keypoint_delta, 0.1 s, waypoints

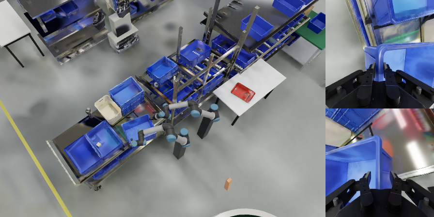R -128 3107 1402, -52 84 11, 82 47 32, 47. L -379 3100 1050, -18 91 37, -37 -41 84, 17. Camera 3835, 1 89 45, 100 -1 0

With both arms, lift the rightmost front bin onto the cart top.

R511486493504501503497497501 L500500500506507486494493514
